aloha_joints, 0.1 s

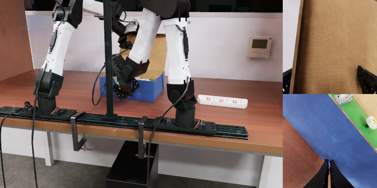R joints 65 99 31 21 41 -1, 247 16 40, 81 19 -55, 49 -72 49, 0. L joints -15 118 109 -34 30 84, 521 33 230, 49 -64 -60, -72 9 -69, 84. Camera -749 -257 367, 93 19 -31, 20 -98 1
[-0.258, 2.067, 1.905, -0.597, 0.521, 1.466, 0.96, 1.134, 1.727, 0.534, 0.371, 0.715, -0.014, 0.00]

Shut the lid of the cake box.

[-0.268, 1.922, 1.737, -0.596, 0.518, 1.463, 0.96, 1.133, 1.730, 0.525, 0.387, 0.709, -0.019, 0.00]
